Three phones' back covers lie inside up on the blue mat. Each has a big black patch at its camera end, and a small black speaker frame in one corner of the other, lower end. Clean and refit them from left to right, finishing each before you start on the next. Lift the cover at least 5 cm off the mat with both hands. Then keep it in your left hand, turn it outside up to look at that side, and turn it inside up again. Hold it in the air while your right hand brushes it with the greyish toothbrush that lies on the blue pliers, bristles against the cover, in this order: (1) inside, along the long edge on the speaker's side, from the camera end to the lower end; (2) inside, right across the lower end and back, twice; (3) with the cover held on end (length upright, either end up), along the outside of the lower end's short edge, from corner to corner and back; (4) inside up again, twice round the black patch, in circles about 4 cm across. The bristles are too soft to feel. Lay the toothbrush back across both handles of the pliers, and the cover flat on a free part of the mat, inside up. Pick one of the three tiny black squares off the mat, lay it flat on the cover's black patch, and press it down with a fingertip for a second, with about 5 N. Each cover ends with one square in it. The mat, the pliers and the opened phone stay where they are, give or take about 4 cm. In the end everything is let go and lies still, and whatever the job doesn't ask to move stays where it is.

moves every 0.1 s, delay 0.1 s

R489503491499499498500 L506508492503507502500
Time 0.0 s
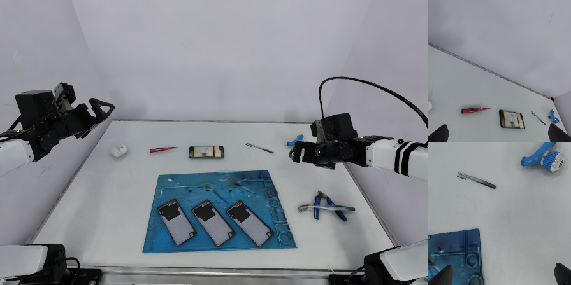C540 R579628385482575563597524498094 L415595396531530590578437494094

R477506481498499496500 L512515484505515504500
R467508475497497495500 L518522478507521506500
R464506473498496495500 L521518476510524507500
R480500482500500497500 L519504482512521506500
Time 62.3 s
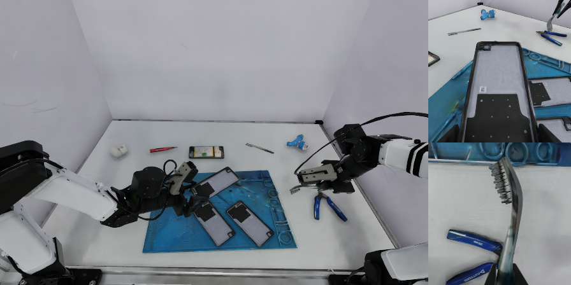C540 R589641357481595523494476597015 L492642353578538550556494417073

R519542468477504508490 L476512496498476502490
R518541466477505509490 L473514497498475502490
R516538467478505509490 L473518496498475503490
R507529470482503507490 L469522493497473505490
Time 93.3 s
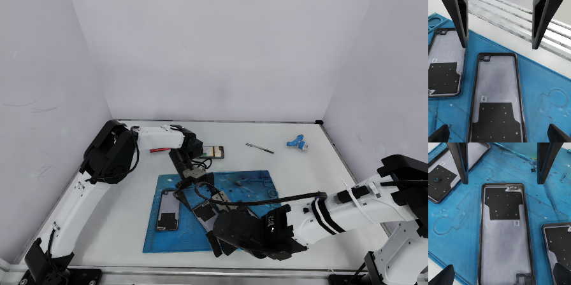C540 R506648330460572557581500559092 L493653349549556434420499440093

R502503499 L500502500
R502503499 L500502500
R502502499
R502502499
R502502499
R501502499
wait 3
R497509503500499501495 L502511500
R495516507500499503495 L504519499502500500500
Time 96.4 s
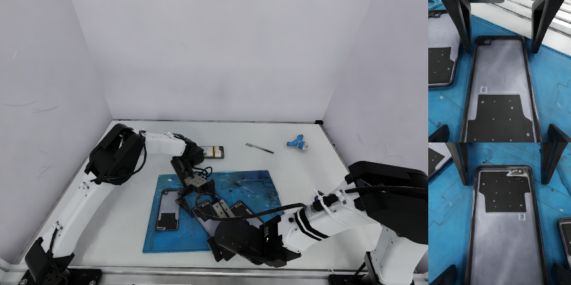C540 R506660332458571557580500559088 L494663350550557435420501440093

L499502498
L499502499
L499502499
L499501499
L499501499
L499501499
L499501499
R501502500499501499481 L499501499499500501476
R501502500499500499481 L499501499499500501476
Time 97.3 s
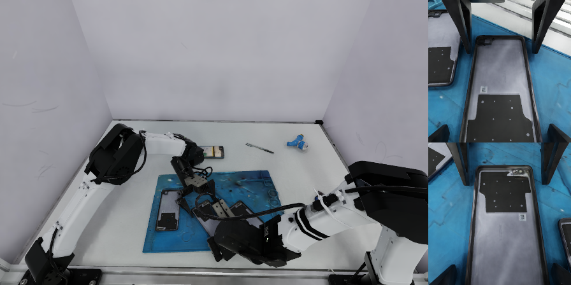C540 R506660331457571556580501560085 L494663350550557435420501439089

R502502500500501498487 L499501499500500501484
R502501499499501498495 L499501499500500501495
R502500499499501498495 L499501499500500501495
R502501499499501498495 L499501499500500501495
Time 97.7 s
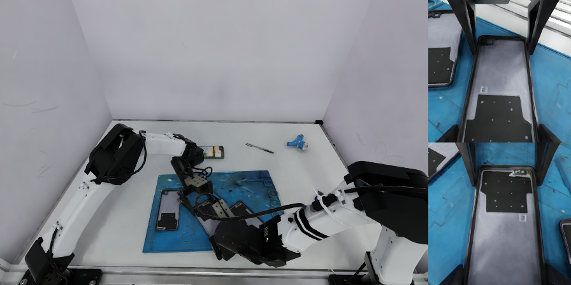C540 R506660332457571556580501560074 L494663350550557435420501440074

R501490499499501499505 L500489501500500500505
R499479499 L501477502501500500500
R504467498499501496500 L499461500500500501500
R509456497499500494500 L497446497498500502500
R507454498500500496500 L497445499
R505459500 L496451500
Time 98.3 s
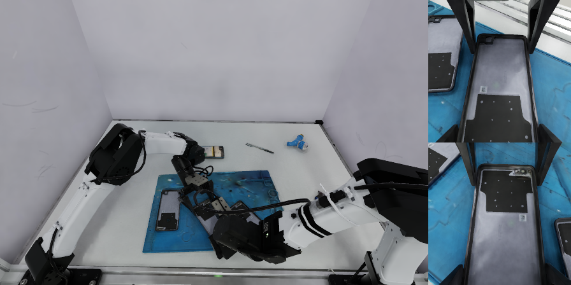C540 R506656331459573554581501559074 L495659349549557434420500440074

R502469501502500499500 L496462501500499501500
R501475501 L496469502
R500474501503500500500 L497470503
R499472502503500501500 L497469503
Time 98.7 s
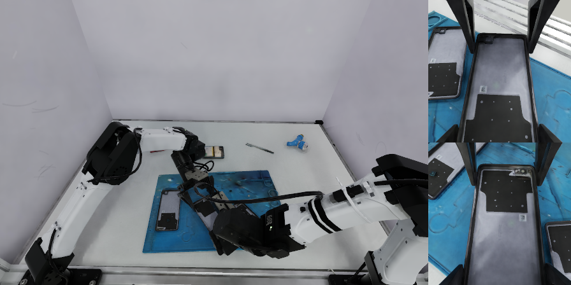C540 R506651331460574554581501559074 L495654349549557433419499441074

R499472502503500501500 L498469503501499499500
R499474502503500501500 L497472503
R499475501503500501500 L497473503
R499475501503500502500 L497473503
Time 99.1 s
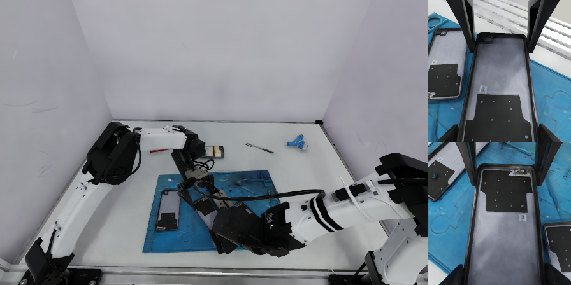C540 R506650331460574554581501559074 L495653349548557433419499441074

R499475501504500502500 L498473503
R499476502504500502500 L498473503
R499476502504500501500 L498474503
R500480502503500501500 L498478503
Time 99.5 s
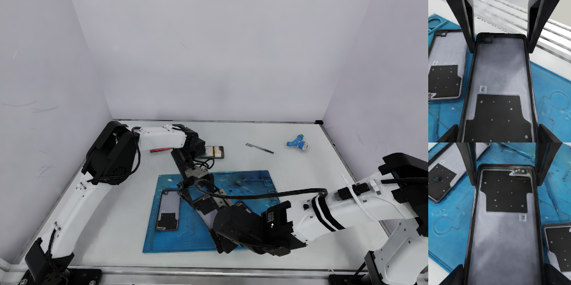C540 R506647331459574554581501559074 L494651349548557433419498441074

R500487502 L499486502
R501496502 L501495501
R501501502
R501502502 L502502500
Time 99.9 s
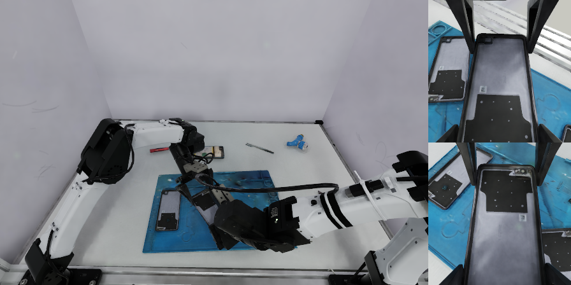C540 R506643331458572555580501560074 L494646349548558434420499440074

R501502502 L502502500
R501502502 L502502500
R501502502 L502502500
R501502501 L501502500
R500502501 L501503500
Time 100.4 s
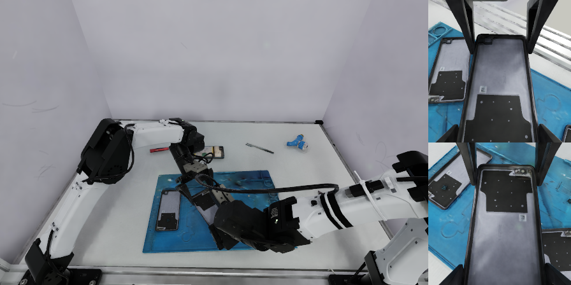C540 R506643331458572555580501560074 L494646349548558434420500441074

L501503500
R500502500 L501503500
R500502500 L501503500
R500502500500501500516 L501503500499499500490
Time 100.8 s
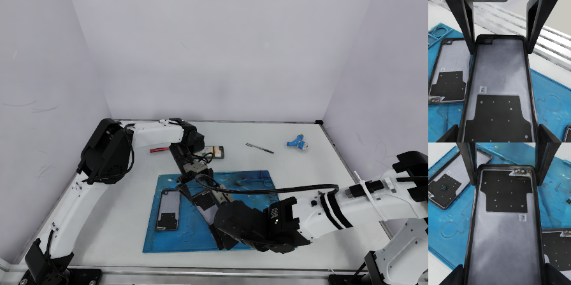C540 R506643331458572556580500560074 L494646349549558434419500441074

R500502500500501500516 L501503500
R499502500500500500512 L501503500
R498501498 L501502501
R498500498 L501502502
